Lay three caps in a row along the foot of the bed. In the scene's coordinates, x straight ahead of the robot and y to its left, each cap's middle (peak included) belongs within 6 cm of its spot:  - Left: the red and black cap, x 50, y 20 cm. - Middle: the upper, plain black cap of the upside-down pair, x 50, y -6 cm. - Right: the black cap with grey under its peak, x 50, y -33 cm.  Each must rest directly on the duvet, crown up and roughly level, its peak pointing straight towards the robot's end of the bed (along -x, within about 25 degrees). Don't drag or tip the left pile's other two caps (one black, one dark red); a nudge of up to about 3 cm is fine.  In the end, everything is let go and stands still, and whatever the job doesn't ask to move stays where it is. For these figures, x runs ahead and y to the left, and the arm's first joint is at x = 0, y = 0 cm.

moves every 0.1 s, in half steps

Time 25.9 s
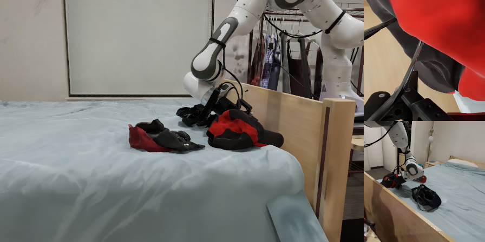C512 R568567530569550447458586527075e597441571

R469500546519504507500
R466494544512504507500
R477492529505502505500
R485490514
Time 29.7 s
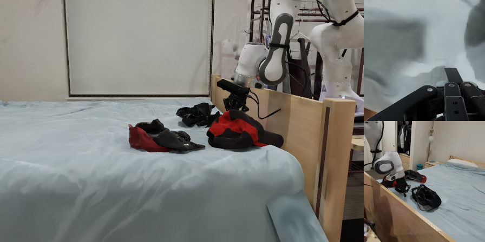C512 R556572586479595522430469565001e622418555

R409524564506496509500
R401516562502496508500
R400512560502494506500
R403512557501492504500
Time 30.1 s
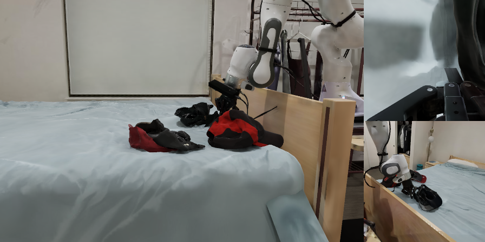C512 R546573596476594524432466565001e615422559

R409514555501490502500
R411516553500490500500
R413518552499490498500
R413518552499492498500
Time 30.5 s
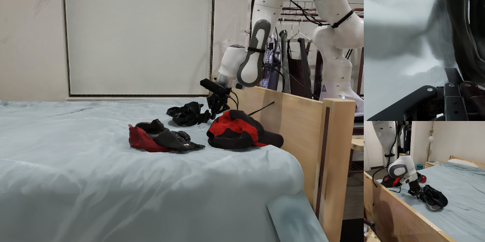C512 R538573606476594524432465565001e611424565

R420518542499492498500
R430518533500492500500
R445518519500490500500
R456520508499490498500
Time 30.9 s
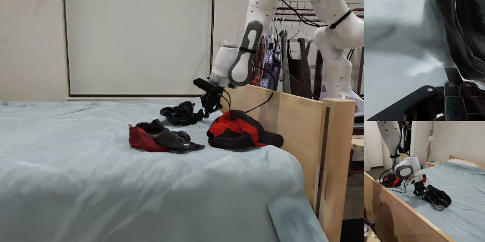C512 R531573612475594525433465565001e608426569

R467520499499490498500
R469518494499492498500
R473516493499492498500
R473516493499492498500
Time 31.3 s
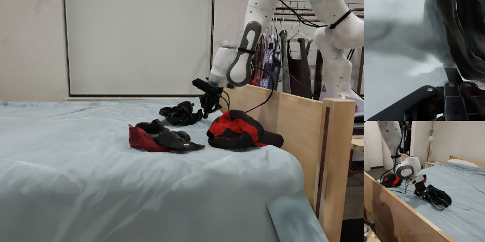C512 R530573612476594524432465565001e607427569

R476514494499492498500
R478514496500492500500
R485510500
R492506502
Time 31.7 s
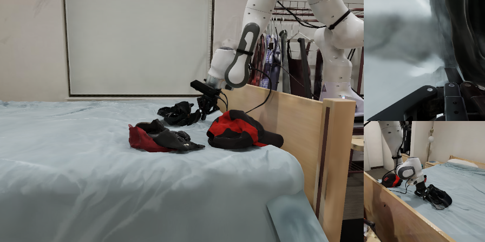C512 R528575611475594523430466563001e606429570

R496502501
hold
R501496498
R501496498
R502496499
R502496499
R502496499
R502496499
R502496499
R502496499
R502496499
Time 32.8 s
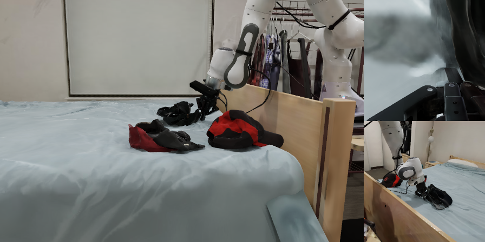C512 R527575612475594523430466562001e605429570

R504496499
R504498499
R504498499
R504498499
R504498499
R503498497
R515486494494494493500
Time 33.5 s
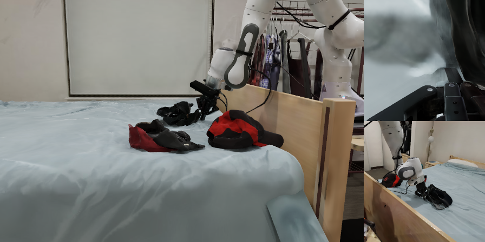C512 R527575612475594524430465562001e606428571

R524476489489488489500
R547440498476474481516
R566408513466464474516
R569372550462460481528
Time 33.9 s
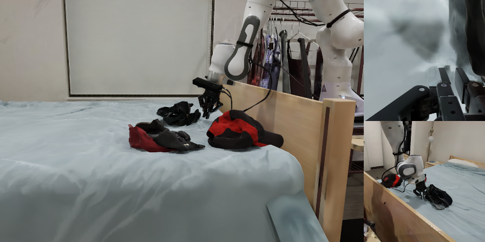C512 R531572610479597515422474557013e609423578

R569346581460460490519
R552358602467468507528
R538382604470476520521
R513426588480486532512
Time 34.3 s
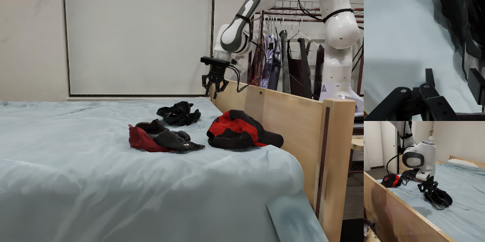C512 R538549629474597495413479545043e629409598

R493464572485492537500
R476494556492496539500
R462510552496500540500
R454520545500502537500
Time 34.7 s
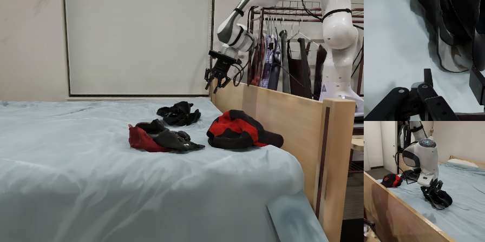C512 R538544638456589491417464543045e634407605

R445530544501504535500
R438536539501506533500
R435540536500508531500
R434544532498508530500
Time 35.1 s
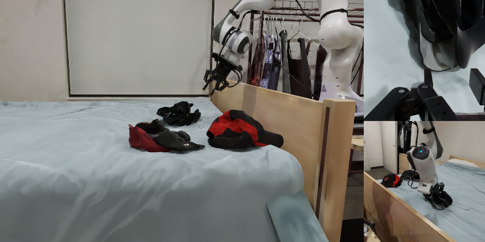C512 R534546642444583494423451542045e633411613

R434546532500508529500
R437546527499508527500
R435544522499508527500
R441538518500506525500
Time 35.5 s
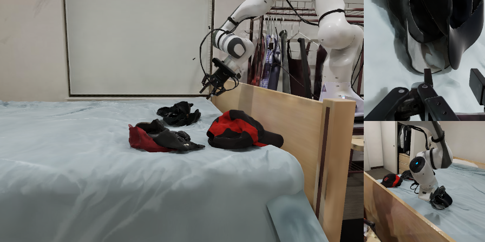C512 R529552645434575497431441543045e629416619

R444536515499506521500
R453528511498504515500
R459520509497504511500
R465514507498506509500
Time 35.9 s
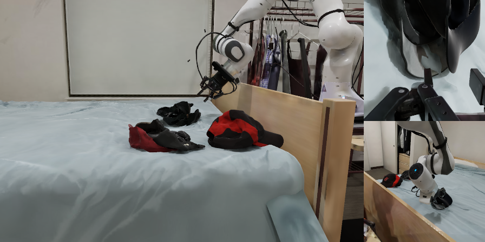C512 R527555646430572498434437542045e627419621

R467512509498506507500
R471510508498506507500
R471510508496506507500
R477512508495504505500
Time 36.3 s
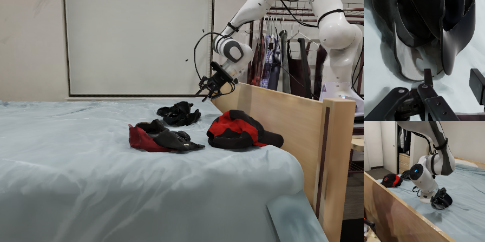C512 R524555646429570498436436543045e625420621

R485512506
R493510504
R496504501
hold
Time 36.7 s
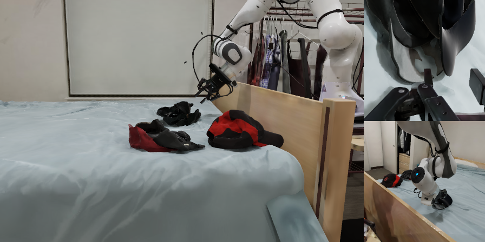C512 R523557647428569498437436545045e624422622

R501494498
R501494498
R503494497
R503494497
R503494497
R503494497
R504494499
R504494499
R504496499
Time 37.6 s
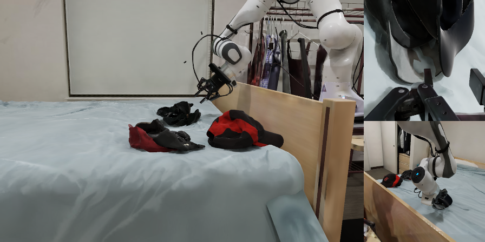C512 R522556647428569498438436545045e624422622

R505496497
R505498497
R507500496
R505502497
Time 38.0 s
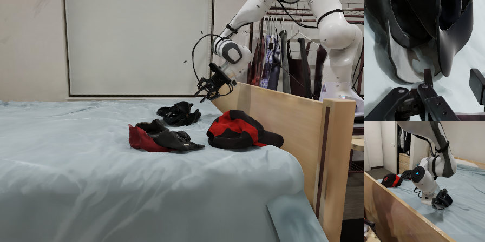C512 R522556647428569498438436544045e624421622

R503502497
hold
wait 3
R489510499
R479522499
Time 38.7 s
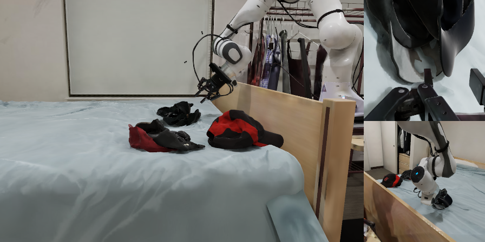C512 R523556647428569498437436545045e624421622

R464538497
R451554501
R439566506499502502500
R435572511
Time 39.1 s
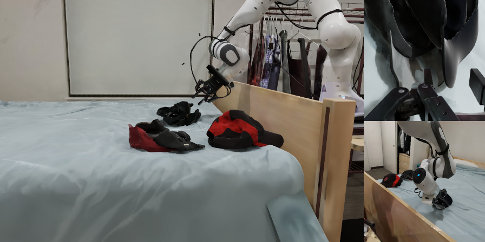C512 R518559644428569497437436544045e621424622

R440566516
R445558519
R456546520
R464536520
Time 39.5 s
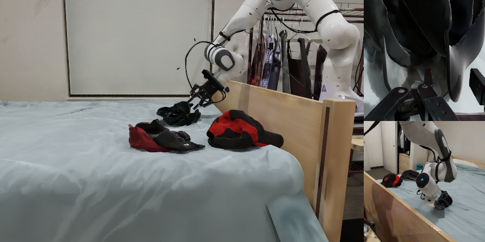C512 R513565644427569496437436545045e616430623

R474530519502504499491
R480528518502504499491
R486526516502504499460
R490524515504502499465
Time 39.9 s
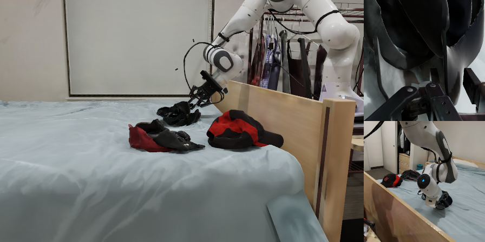C512 R511565645427568496438436545032e615432624

R490520515504502499469
R488518516504502499479
R485518514501502498488
R490524509501502496490
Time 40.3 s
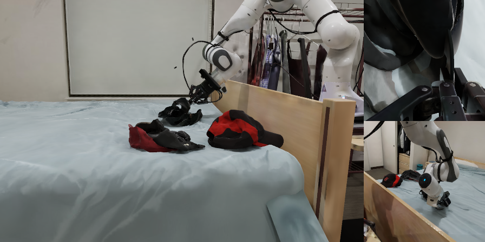C512 R509563647426567497439434545009e615431623

R484520510500502494492
R476514513500502494493
R473500514500500494493
R467486517500500494494
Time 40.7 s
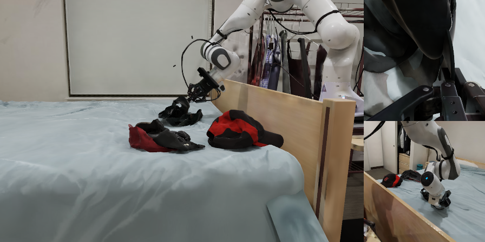C512 R507561647426568497438435545007e615431623

R469478517
R472474520
R482482519
R491490519
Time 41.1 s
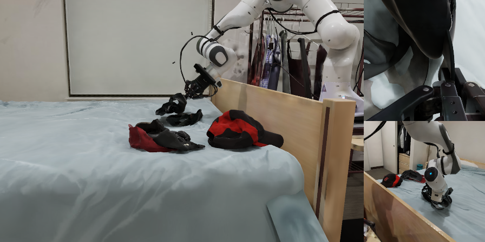C512 R503557647427568496437436544007e615431623

R496496518
R498502517
R498502515
R498502515
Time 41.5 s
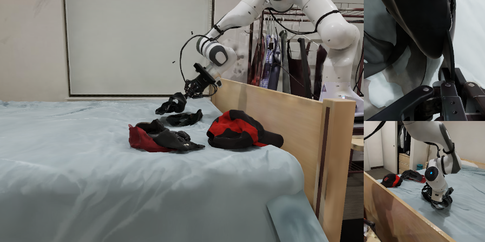C512 R503556648427568496438436545007e615431623

R497502513
R497504513
R496504509
R497508505
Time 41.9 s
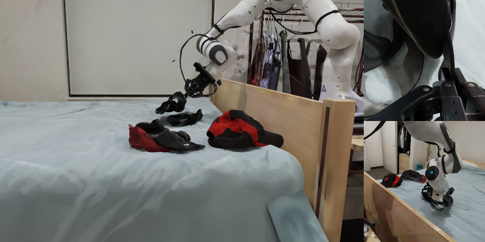C512 R503556650427569497438436545007e615431624

R496510501
R496510499
R498508499
R498504501
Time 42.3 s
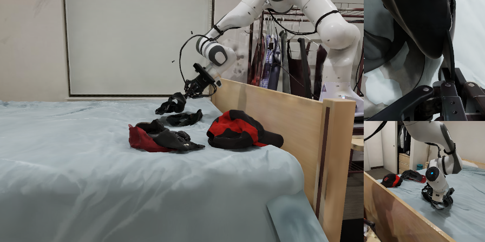C512 R503557650427569497438436545007e615432624

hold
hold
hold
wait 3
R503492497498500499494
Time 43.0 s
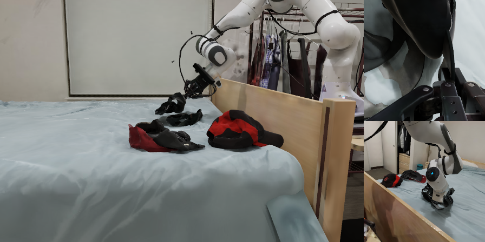C512 R503557650427569497438436545007e615432624

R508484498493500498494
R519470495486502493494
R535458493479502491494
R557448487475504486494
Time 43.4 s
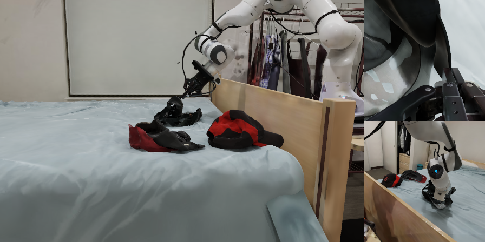C512 R502554651429570494436440549002e618431626

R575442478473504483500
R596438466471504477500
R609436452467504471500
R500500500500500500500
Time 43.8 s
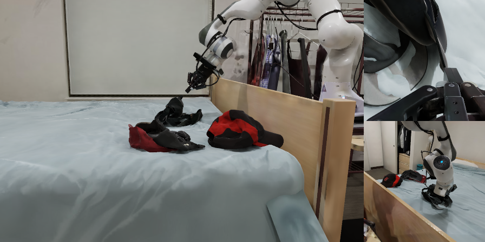C512 R509545650435575488433451556001e623423624

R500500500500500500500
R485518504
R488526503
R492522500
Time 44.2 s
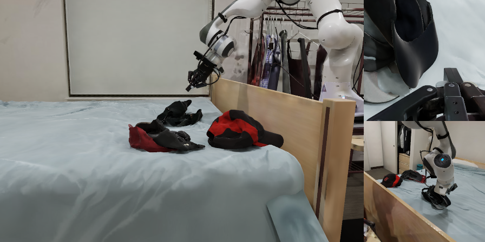C512 R509545651435575488433451556001e624422623

R495516497
R497510497
R499508496
R499506498
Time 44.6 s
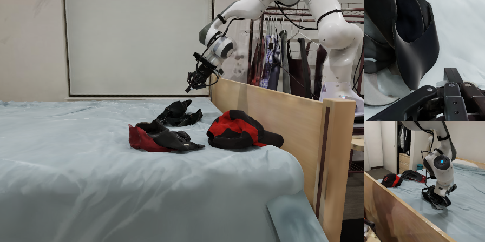C512 R508546650434574488434450556001e623423624

hold
hold
R503500503
hold
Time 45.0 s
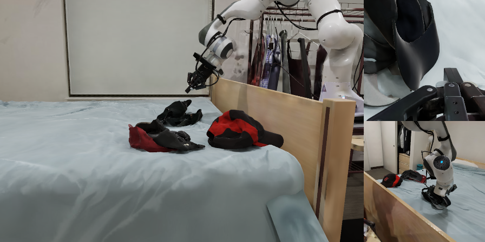C512 R508547650434574488434450556001e623424624

hold
hold
hold
hold
R507502494502500501514
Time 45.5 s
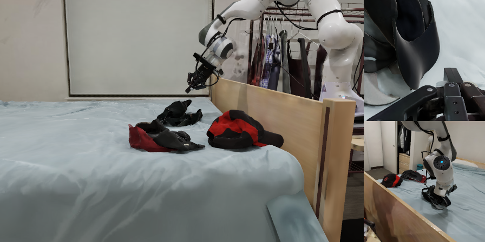C512 R508547650434574488434450556003e623424623

R512506491506502500507
R519510485509504502511
R523514479511504501500
R527516476511502501512
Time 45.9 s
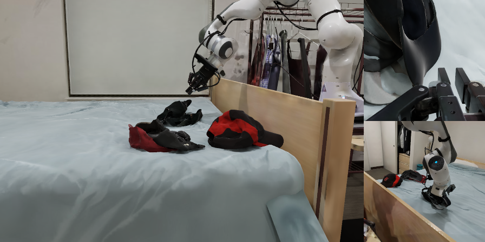C512 R510548648433574493436447555015e622424623

R530516480511502501506
R529516486511502501510
R526514489513502503505
R524510489515502502511
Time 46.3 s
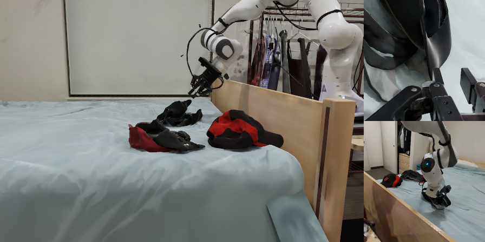C512 R514552646433574498437444554027e622424622

R523506486515502502507
R520500482514502505511
R520496482514502507506
R523494486512500505507
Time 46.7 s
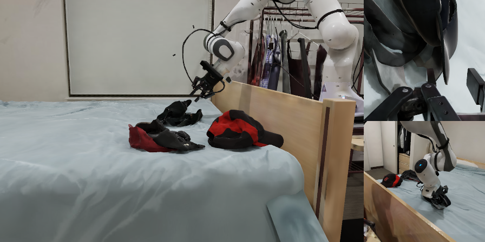C512 R516555643433574505438440551039e618423616

R525494487510500506500
R522490490505500505500
R521490492503500505500
R517488495
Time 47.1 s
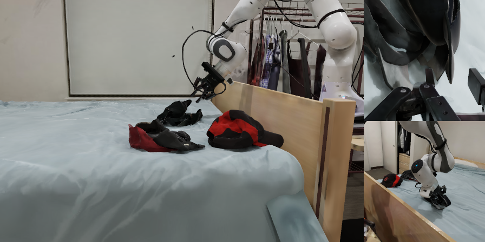C512 R517555642432573508439438550042e617422612

R515488496
R515488496
R513488494
R513490494
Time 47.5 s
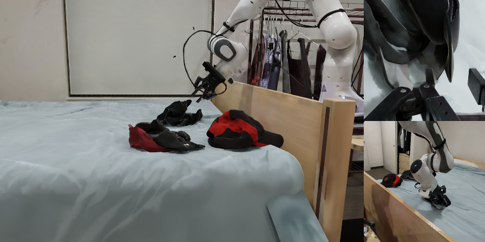C512 R518555642432573508439438549042e618421612

R509492495
R505494497
hold
hold
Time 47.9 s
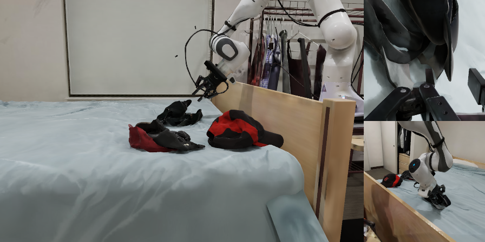C512 R519553642431572508440437549042e619419611

R499504502
R499504502
R499504502
R499504502
R499504502
R499504502
R499504502
R499504502
R499504502
R498504501
R498504501
R496504501
R496504501
R496502501
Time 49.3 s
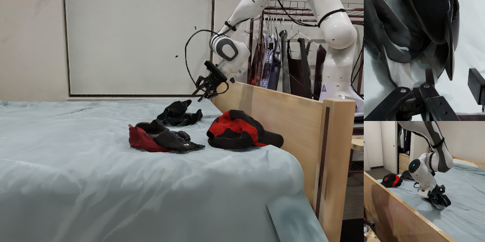C512 R520554642431572508440437549042e619419611

R496500501
R496500501
R496498501
hold
hold
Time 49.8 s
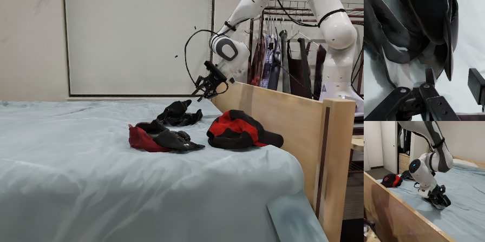C512 R519554642431572508440437549042e619420611

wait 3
R496492499503500495500
R494482500504500493500
R478502502504500493500
R463524500502500493500
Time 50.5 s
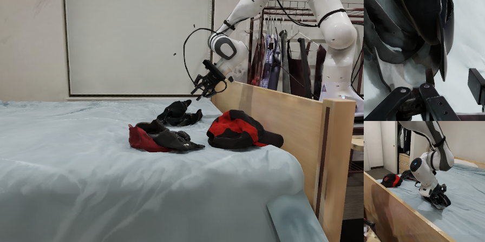C512 R517552643431572509440437549042e618420611

R454546500502498493500
R453562502502500493500
R458562507502500493500
R463554508502500493500
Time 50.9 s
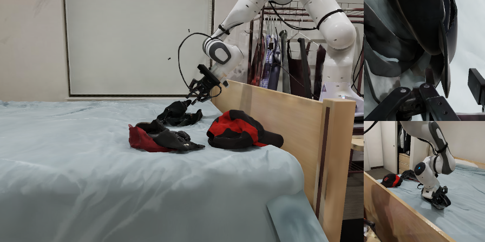C512 R511559642431572508439437548042e613426612

R473536507502502493500
R481522507502502493500
R489512507502502493491
R495508503503500495491
